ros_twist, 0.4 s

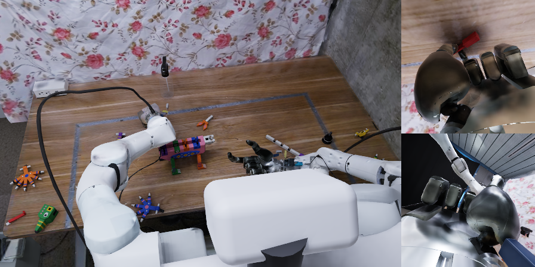R 409 -100 207, 18 57 80, 18 -82 55, 61, tips -5 -136 242, -4 -210 242, 9 -149 145, 31 -152 139, 49 -153 126. L 738 147 7, 24 -27 -93, 76 65 1, 3, tips -27 164 220, -28 177 218, -17 158 128, 3 162 122, 21 171 111. Camera -174 120 1060, 61 -9 -78, -15 -99 0

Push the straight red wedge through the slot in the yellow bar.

right_twist: {linear: {x: 0.007, y: 0.001, z: -0.006}, angular: {x: -0.07, y: -0.04, z: -0.09}}
right_gripper: {position: 0.028}
right_thumb: {thumb_x: 0.014, thumb_y: -0.040, thumb_z: -0.008}
right_index: {index_x: 0.014, index_y: 0.046, index_z: -0.006}
right_middle: {middle_x: 0.000, middle_y: 0.000, middle_z: 0.000}
right_ring: {ring_x: 0.000, ring_y: 0.000, ring_z: 0.000}
right_little: {little_x: 0.000, little_y: 0.000, little_z: 0.000}
left_twist: {linear: {x: -0.001, y: -0.002, z: 0.026}, angular: {x: -0.01, y: 0.00, z: 0.00}}
left_gripper: {position: 0.000}
left_thumb: {thumb_x: 0.000, thumb_y: 0.000, thumb_z: 0.000}
left_index: {index_x: 0.000, index_y: 0.000, index_z: 0.000}
left_middle: {middle_x: 0.000, middle_y: 0.000, middle_z: 0.000}
left_ring: {ring_x: 0.000, ring_y: 0.000, ring_z: 0.000}
left_little: {little_x: 0.000, little_y: 0.000, little_z: 0.000}
